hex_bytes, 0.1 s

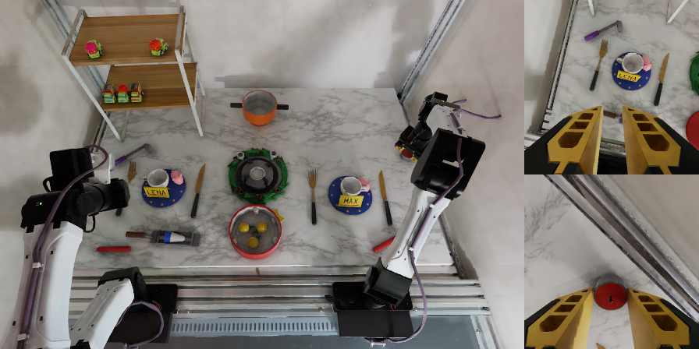R 508 829 568, 12 99 11, 70 0 -72, 37. L -352 650 326, -10 83 54, 98 0 19, 21. Camera 850, 1 86 50, 100 -1 0

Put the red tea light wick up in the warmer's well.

8167FA7F381481D803A9D800800800800800800C22
